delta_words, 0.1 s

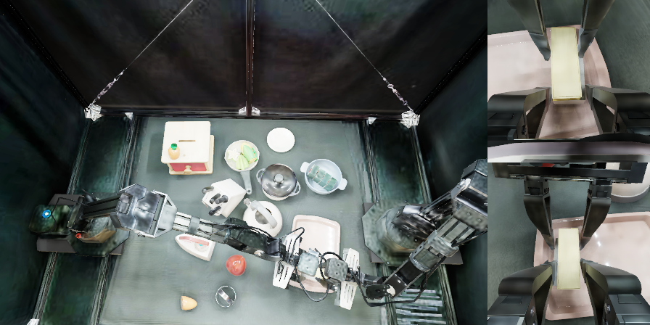R 211 963 73, -64 74 21, 30 -1 95, 26. L 172 988 83, 65 72 -24, -34 -1 -94, 35. Camera 1015, -1 91 40, 100 1 0

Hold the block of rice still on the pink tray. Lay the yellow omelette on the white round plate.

R right 7 up 23 near 8 tipnear 1 tipleft 1 close 26 L left 2 down 3 near 3 tipaway 0 close 35
